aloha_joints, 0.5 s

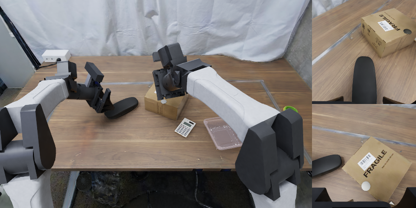R joints 27 125 119 -40 8 9, 507 -15 149, 67 18 -72, 25 -97 -1, 45. L joints 8 128 106 -33 46 47, 541 226 86, 50 -65 -57, -81 -59 -2, 74. Camera 9 21 638, 69 1 -73, 0 -100 -1
[0.145, 2.233, 1.850, -0.574, 0.801, 0.825, 1.00, 0.463, 2.184, 2.070, -0.700, 0.136, 0.159, 0.61]

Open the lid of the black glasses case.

[0.150, 2.248, 1.853, -0.591, 0.808, 0.831, 1.00, 0.467, 2.205, 2.070, -0.723, 0.138, 0.162, 0.61]
